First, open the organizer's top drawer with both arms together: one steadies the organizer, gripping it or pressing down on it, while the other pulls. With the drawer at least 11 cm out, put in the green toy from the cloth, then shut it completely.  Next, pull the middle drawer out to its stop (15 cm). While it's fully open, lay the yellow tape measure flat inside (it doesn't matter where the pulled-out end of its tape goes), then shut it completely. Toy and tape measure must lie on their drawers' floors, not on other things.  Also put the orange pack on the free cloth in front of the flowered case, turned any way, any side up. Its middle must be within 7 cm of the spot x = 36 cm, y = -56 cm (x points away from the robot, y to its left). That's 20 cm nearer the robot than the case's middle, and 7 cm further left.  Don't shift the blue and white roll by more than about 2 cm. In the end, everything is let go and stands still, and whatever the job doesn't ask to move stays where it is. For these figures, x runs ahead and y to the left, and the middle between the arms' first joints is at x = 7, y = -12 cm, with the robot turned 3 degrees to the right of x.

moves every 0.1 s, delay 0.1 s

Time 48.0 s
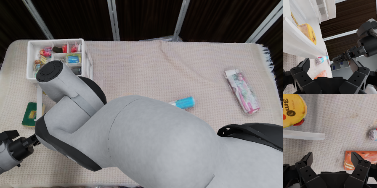C568 R458685289512598486597492524080e530560235 L423685287583500556515403478085e401571255

R528509481496503497500 L498501521
R528509481496502497500 L497501526
R527509482496502497500 L496501533
R528508482496502497500 L495501538
R529508482496502496500 L495501536
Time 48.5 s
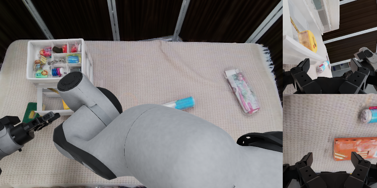C568 R473690279517596478597488521080e534557232 L421685301583500556514403478085e403572258

R528508481495502496500 L495502535
R527509481495503497500 L495502536
R522507486497502498500 L495501536
R518505489498501498500 L495501536
R508502495 L496501527
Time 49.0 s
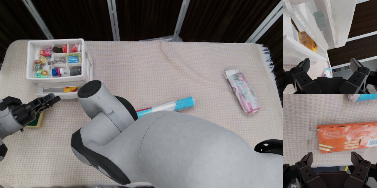C568 R487695270522593469597483518080e537555230 L418685321583500556514403478085e404575262

R502500499 L497501520
R499499502 L498500512
L498500510
L498500507
L499501504
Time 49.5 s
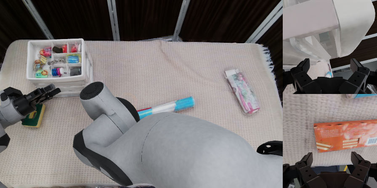C568 R488695270522593469597483518080e538554230 L418685327583500556514403478085e405576264

L500501497
L501501492
L501500485
L501498484
L501497486
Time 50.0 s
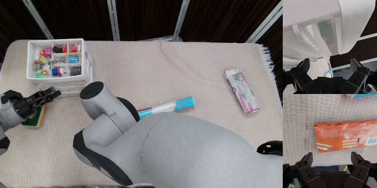C568 R488695270522592469597483518080e538554230 L418685323583500556514403479085e404576264

L502498490
L501499492
L500498492
L500498494
L501498494
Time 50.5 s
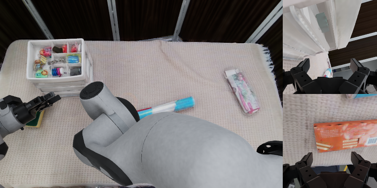C568 R488695270522592469597483518080e538554230 L419685318583500556514403479085e404575262

L501498494
L501498493
L500498496
hold
hold
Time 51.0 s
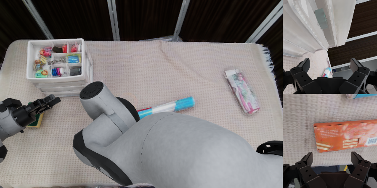C568 R488695270522592469597483518080e537555231 L419685316583500556514403479085e404574261

hold
R499508499
R498517499
R498523499
R498520500500501500500
R499514500
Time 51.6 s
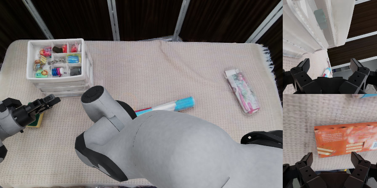C568 R487702269523592469597482518080e534557233 L419685316583500556514403478085e404574261

R499509500
R499508500
R499507500
R500508500
R500508500
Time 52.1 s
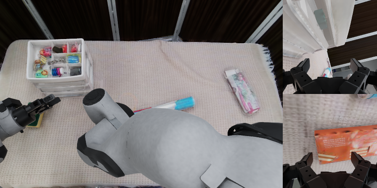C568 R487707269523592469597482517080e531559236 L419685316583500556514403479085e404574261

R500507500
R500504500
R500503500
R500503500
R500503500
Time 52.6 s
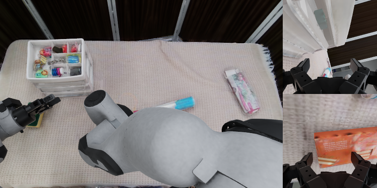C568 R487710269523592469597482517080e530560238 L419685316583500556515403479085e404574261

hold
hold
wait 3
R503502500
R505505500
R505507500
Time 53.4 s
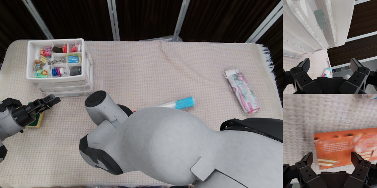C568 R488711269522592469597482517080e530561238 L419685316583500556515403479085e404574261

R504507500
R514504503500501500500
R526503505
R536501506500502501500
R537500505
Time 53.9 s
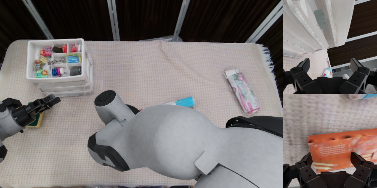C568 R497713271521592468597483515080e532560239 L419685316583500556515403479085e404574261

R536500504
R535501505500501499500
R535501505500502500500
R536501505
R537500504501501500500
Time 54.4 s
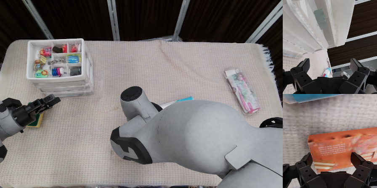C568 R516713274520592467598483512080e539557238 L419685316583500556515403479085e404574261

R536500505
R535500505500501500500
R536501505500502500500
R537501504
R536501504500501500500
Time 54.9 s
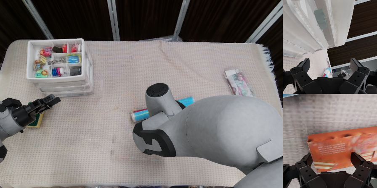C568 R532713276519593467598483510080e545555238 L419685316583500556515403479085e404574261

R535500504500502500500
R536500505
R536500504500501500500
R536500504500502500500
R536500504
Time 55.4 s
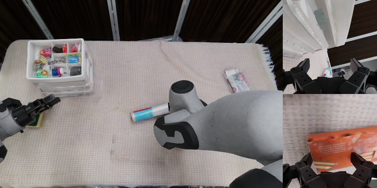C568 R551713279518592467598483506080e551555239 L419685316583500556515403479085e404574261

R536501504501501500500
R535501503500502500500
R535500503
R536500504500501499500
R534501504
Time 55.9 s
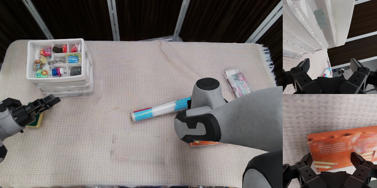C568 R571712281517593466599483503080e557555240 L419685316583500556515403479085e404574261

R521502502500501500500
R517502502
R518502503
R521501503500501500500
R517501502
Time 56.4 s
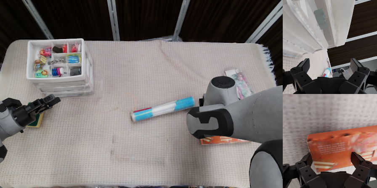C568 R582712282516593466599483501080e560555242 L419685316583500556515403479085e404574261

R511501501
R510502501
R511502501500501499500
R510502501
R508501501
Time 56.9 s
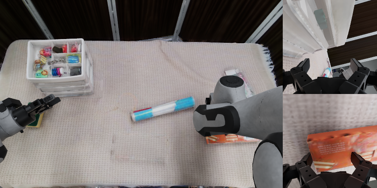C568 R586712283516593466599483500080e561556243 L419685316583500556515403479085e404574261

R509501501e507501503
R508501500
R505501500
R501501500
hold
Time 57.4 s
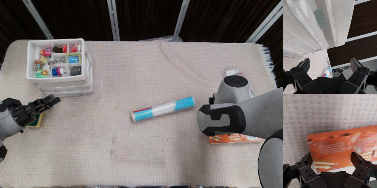C568 R589712283516593466599483500080e563555242 L419685316583500556515403479085e404574261

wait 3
R497493501500500500505
R495484502500500500505
R493464510
R493451517
R494452519
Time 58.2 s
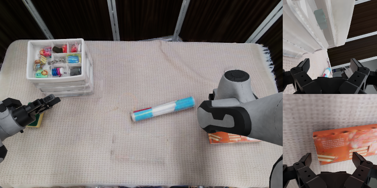C568 R587700287516593467599483500085e564553235 L419685316583500556515403479085e404574261

R494462515
R496481506
R498491502
R500498499
hold
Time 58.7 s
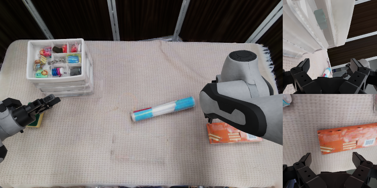C568 R585690292517593466598482500085e565550226 L419685316583500556515403479085e404574261

hold
hold
hold
hold
hold
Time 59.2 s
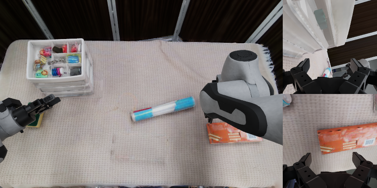C568 R585690292516593466598483500085e565550226 L419685316583500556515403479085e404574261

hold
hold
hold
hold
hold
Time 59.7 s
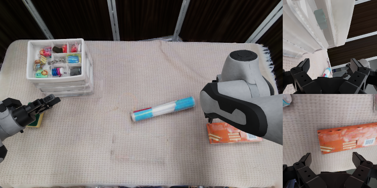C568 R585690292516593466598483500085e565550226 L419685316583500556515403479085e404574261

hold
hold
hold
hold
hold
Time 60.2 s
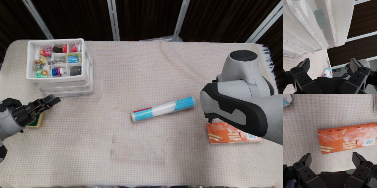C568 R585690292516593466598483500085e565550226 L419685316583500556515403479085e404574261

done
